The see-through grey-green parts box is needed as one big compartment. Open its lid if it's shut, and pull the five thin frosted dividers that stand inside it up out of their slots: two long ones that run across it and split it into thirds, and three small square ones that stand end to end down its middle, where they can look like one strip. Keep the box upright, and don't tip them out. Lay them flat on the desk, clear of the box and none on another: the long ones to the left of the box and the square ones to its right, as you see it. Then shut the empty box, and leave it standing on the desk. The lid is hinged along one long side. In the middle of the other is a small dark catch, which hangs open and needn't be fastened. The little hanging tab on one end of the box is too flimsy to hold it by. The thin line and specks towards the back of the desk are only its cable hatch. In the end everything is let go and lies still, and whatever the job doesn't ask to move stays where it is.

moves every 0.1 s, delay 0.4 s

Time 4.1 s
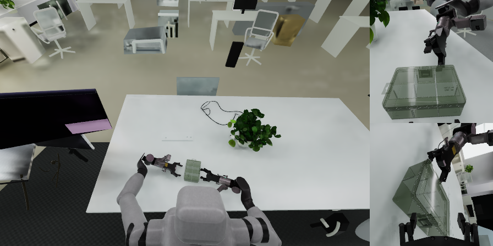C550 R533782362412523542495409540071e611744262 L497791372589543485483501401071e425730310

R496478500501499496500 L507501499e500494505
R493475501500498494500 L506501499e499493506
R491474502500497492500 L504503498
R487472503501497491500 L505501499
R484473502502497490500 L506500499
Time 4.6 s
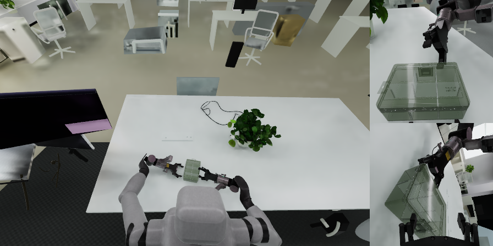C550 R530776363413526541492409540071e613743263 L501793372589543486484500401071e427730312

R481475502502496490500 L505500499
R480476503501496490500 L503500499
R479479504501497491500 L502500499e499494505
R480481503501497493500 L502501499e499493505
R483486502501497495500 L499502499
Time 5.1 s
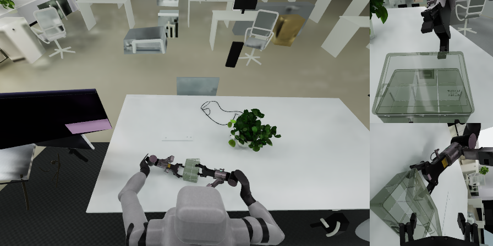C550 R524766363417542537474412540071e616740269 L502794372589544485484500401071e426728313

R490490502
R491493501501499498500
R491495501500499497500
R490494501500499497500
R492494502501499497500 Le499493505
